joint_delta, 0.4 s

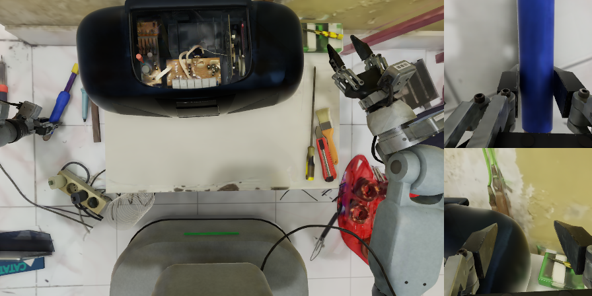R joints -81 66 47 110 25 -20 -30, 512 -276 394, 89 39 -24, 38 -92 -7, 58. L joints 58 -48 -29 -51 7 28 49, 376 553 18, 24 -10 -97, -36 -93 0, 29. Camera 297 4 874, -2 -5 -100, 0 -100 5

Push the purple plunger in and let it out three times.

R452486506552554481422498 L512513492466495523513471
